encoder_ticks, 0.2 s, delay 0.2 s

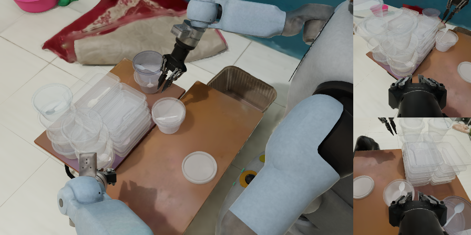R joints -28 63 -4 82 -14 -28 -66, 525 -53 149, 16 55 -82, 98 -18 7, 18. L joints 31 -24 21 -85 -38 16 37, 484 289 137, 36 -53 -77, -82 -57 0, 19. Camera 16 616 1143, 32 -49 -81, -83 -56 0
1728,2762,1998,2978,1888,1728,1292,18,2405,1777,2286,1082,1615,2231,2474,19

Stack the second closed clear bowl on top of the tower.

1723,2783,1991,2944,1880,1750,1311,18,2405,1777,2286,1082,1615,2231,2474,18
